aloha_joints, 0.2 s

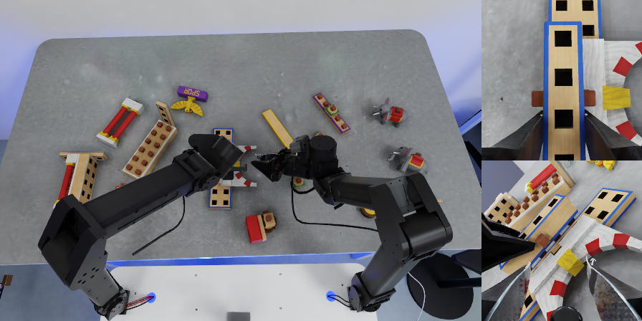R joints 18 104 40 38 -51 19, 346 -58 80, 31 91 -29, 64 -42 -64, 46. L joints -42 103 71 -34 -20 -39, 337 60 68, 49 -1 -87, -2 -100 0, 31. Camera 5 -8 847, 41 0 -91, -1 -100 0
[-0.735, 1.803, 1.246, -0.600, -0.354, -0.679, 0.35, 0.315, 1.816, 0.695, 0.666, -0.885, 0.334, 0.52]

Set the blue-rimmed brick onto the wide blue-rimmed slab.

[-0.735, 1.804, 1.246, -0.601, -0.357, -0.679, 0.00, 0.300, 1.809, 0.733, 0.523, -0.915, 0.058, 0.52]
